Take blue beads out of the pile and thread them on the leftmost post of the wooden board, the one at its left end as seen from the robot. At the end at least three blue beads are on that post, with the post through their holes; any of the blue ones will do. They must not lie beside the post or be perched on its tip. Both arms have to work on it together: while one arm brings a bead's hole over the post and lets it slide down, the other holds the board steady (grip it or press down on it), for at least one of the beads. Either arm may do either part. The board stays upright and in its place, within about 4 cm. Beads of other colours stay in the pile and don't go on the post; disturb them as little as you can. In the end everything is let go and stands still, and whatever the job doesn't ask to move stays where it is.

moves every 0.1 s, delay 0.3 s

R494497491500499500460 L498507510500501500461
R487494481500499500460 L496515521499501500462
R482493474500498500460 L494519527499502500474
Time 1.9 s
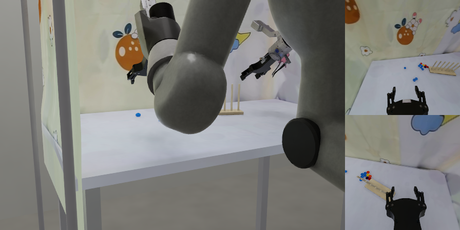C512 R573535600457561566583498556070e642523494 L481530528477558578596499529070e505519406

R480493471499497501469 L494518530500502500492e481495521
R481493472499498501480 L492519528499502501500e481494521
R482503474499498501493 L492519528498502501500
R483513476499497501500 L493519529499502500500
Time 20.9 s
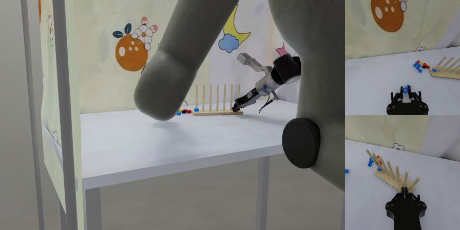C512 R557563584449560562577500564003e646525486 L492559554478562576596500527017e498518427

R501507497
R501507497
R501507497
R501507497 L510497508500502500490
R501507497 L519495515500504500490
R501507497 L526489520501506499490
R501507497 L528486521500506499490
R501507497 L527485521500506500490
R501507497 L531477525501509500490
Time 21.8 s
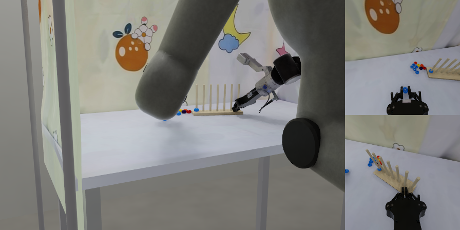C512 R557563584449560562577500564003e646525486 L498557559482562577597500523017e499518431

R501507497 L535470527500511500490
R501507497 L535464529501511500490
R501507497 L535463529501510500490
R501507497 L528470523501508500490
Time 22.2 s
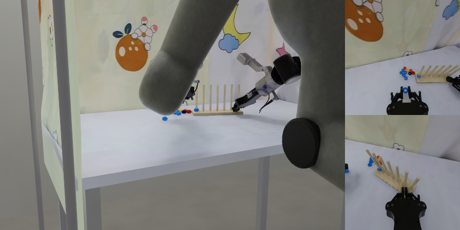C512 R557563584449560562577500564003e646525486 L510549568492562578599500511017e500516440

R501507497 L524474519501507500490
R501507497 L512488509500504500490
R501507497 L505495504
R501507497
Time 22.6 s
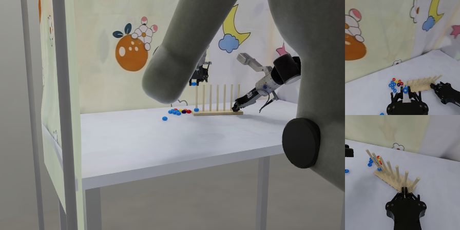C512 R557563584449560562577500564003e646525486 L521538576500562579600500500017e501513450

R501507497
R501507497
R501507497
R501507497
R501507497
R501507497
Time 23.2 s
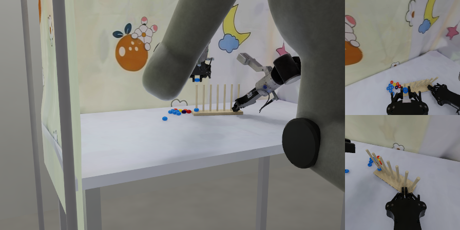C512 R557563584449560562577500564003e646525486 L523535578503561579600500497017e501512453

R501507497 L500501506
R501507497 L500501512
R501507497 L500499514
R501507497 L500499513
R501507497 L501499509
R501507497 L501499505
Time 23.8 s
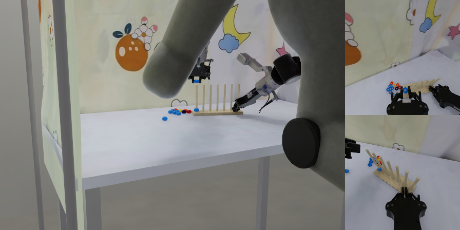C512 R557563584449560562577500564003e646525486 L523537581503562579600499497017e501511455

R501507497 L501501503e495495503
R501507497 L501502502e494495502
R501507497 L498502501
R501507497 L499502500
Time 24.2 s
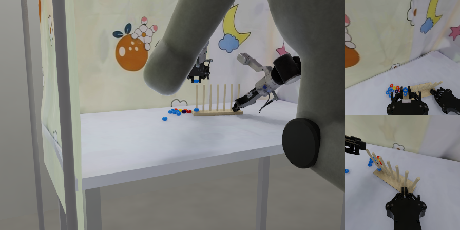C512 R557563584449560562577500564003e646525486 L523537584503562579600499497017e501509457

R501507497 L499503500
R501507497 L500503500
R501507497 L500503500
R501507497 L500504500
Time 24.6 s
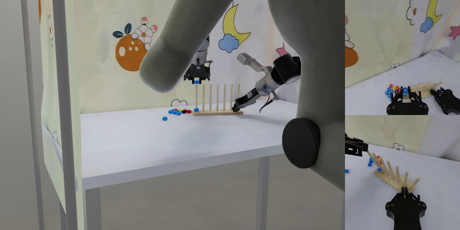C512 R557563584449560562577500564003e646525486 L523538584503561579600499497017e500509457

R501507497 L501505500
R501507497 L500504500
R501507497 L500503499
R501507497 L500503499
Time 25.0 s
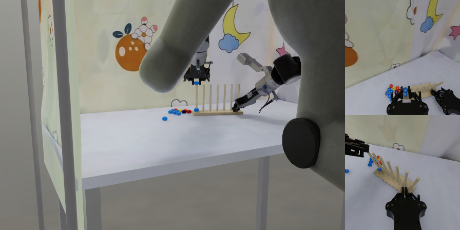C512 R557563584449560562577500564003e646525486 L523539584503561579600499497017e500509457

R501507497 L500503499
R501507497 L500503499
R501507497 L500502499
R501507497
R502507497
R502507497
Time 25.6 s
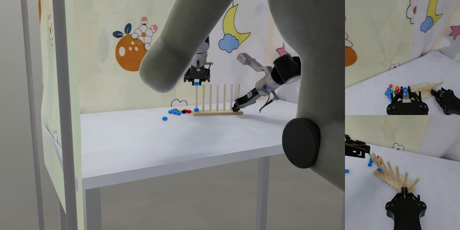C512 R557563584449560562577500564003e646525486 L523539584503561579600499497017e500509457

R501507497 L500507500
R501507497 L500513501
R502507497 L500521501
R502507497 L500524501
R502507497 L500525500
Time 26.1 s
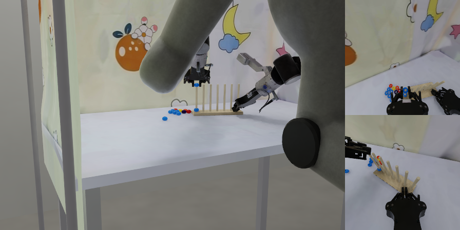C512 R557563584449560562577500564003e646525486 L523542584502561579600500497017e501509457

R502507497 L501523500
R502507497 L501512500500500500514
R502507497 L501502500
R502507497 L501497501
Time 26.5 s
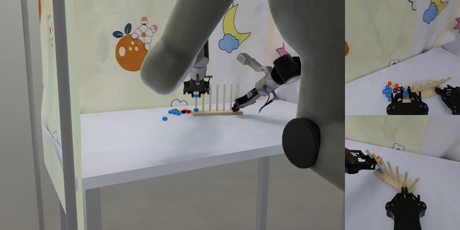C512 R557563584449560561577500564003e646525486 L523553584502561579600500497017e501510457

R502507497 L502497502501500500492
R502507497 L502497502501500500490
R502507497 L502497501501500499493
R502507497 L501498501
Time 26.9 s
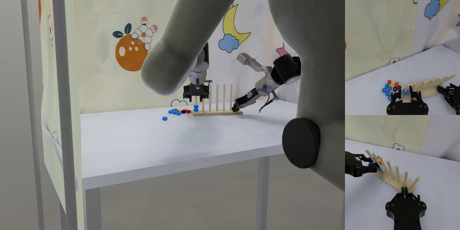C512 R557563584449560561577500564003e646525486 L522554584502562578600500498027e502510456

R502507497 L501498501
R502507497
R502507497
R502507497 L500496490
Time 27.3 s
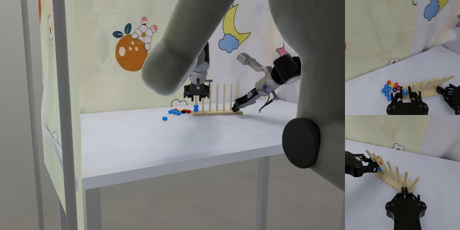C512 R557563584449560561577500564003e646525486 L523553584502561579600500498020e501511455

R502507497 L500493480
R502507497 L491499474499498501500
R502507497 L484503473499496500500
R502507497 L477507474500494500511
R502507497 L473511475500492500511
R502507497 L474512477499492500507
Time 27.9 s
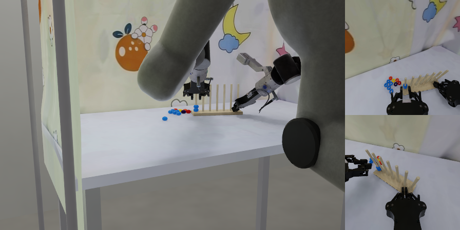C512 R557563584449560561577500564003e646525486 L520551576500561579600500500020e499513448

R502507497 L474511477499493500500
R502507497 L475510477500493500500
R502507497 L477510479500493500500
R502507497 L484508485499495500500
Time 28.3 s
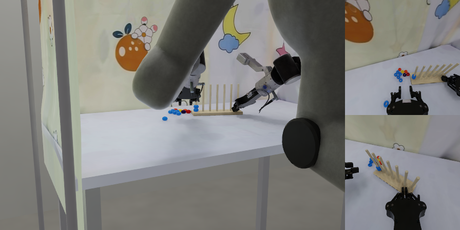C512 R557563584449560561577500564003e646525486 L510555566492561579599500511030e498516439

R502507497 L487506488499496500500
R502507497 L488505489500497500500
R502507497 L489505490500497500500
R502507497 L490504492
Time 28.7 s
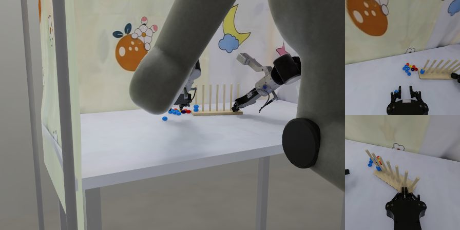C512 R557563584449560561577500564003e646525486 L503558560485561578598500519030e497517432

R502507497 L492503494500498500500
R502507497 L493503494
R502507497 L495503494499498500500
R502507497 L494503494
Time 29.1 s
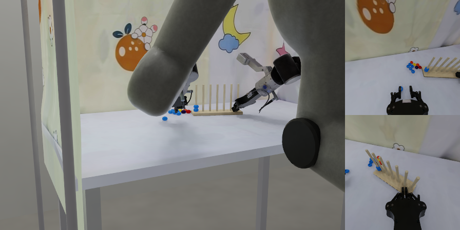C512 R557563584449560561577500564003e646525486 L499559557483561577598500522030e496517429

R502507497 L494502495500498500500
R502507497 L495502496
R502507497 L498502498
R502507497
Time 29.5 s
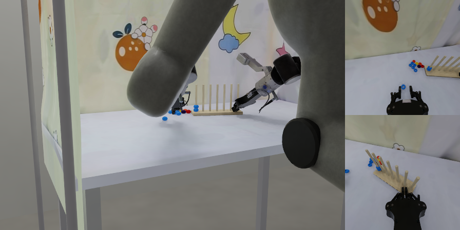C512 R557563584449560561577500564003e646525486 L497560555481561577597500525030e496517427

R502507497
R502507497
R502507497
R502507497
R502507497
R502507497
R502507497 L499503504
R502507497 L497506509
R502507497 L498507512
R502507497 L498507512
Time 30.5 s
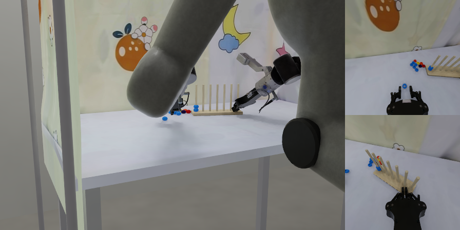C512 R557563584449560561577500564003e646525486 L496561555480562576597500525030e496517428

R502507497 L500507508
R502507497 L500505506
R502507497 L501503504
R502507497 L501500503
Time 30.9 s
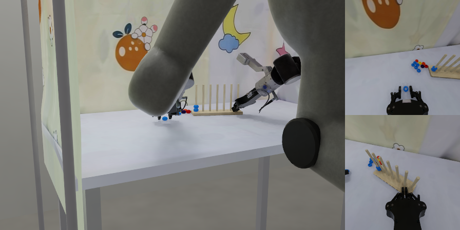C512 R557563584449560561577500564003e646525486 L494565558480562576597500526030e496517430

R502507497 L502500501500501500477
R502507497 L502500501500501500477
R502507497 L501499501500500501486
R502507497 L500499501500500501491
